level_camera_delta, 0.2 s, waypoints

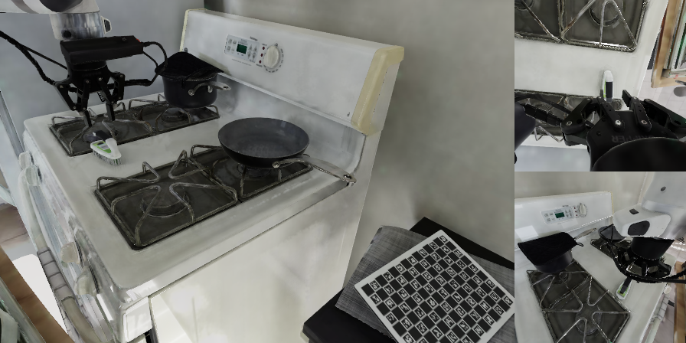R -342 297 684, 1 100 -1, -71 0 -71, 48. Camera 403, 2 53 85, 100 -4 0

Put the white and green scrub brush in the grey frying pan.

R496506504501499501501
